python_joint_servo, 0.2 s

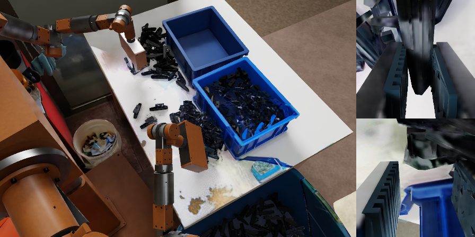R joints 126 -87 -134 -96 -14 107 -113, 470 -214 40, 57 -36 -74, 53 85 0, 26. L joints -123 -74 137 -98 -36 108 -43, 488 292 52, 0 0 -100, -14 -99 0, 12. Camera 113 -465 988, 32 40 -86, 78 -63 0
right.servo_j([2.195, -1.511, -2.338, -1.674, -0.249, 1.863, -1.979])
right.gripper.move(0.026)
left.servo_j([-2.149, -1.290, 2.392, -1.710, -0.628, 1.883, -0.742])
left.gripper.move(0.012)

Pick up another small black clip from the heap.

right.servo_j([2.194, -1.510, -2.337, -1.638, -0.250, 1.835, -1.959])
right.gripper.move(0.024)
left.gripper.move(0.000)
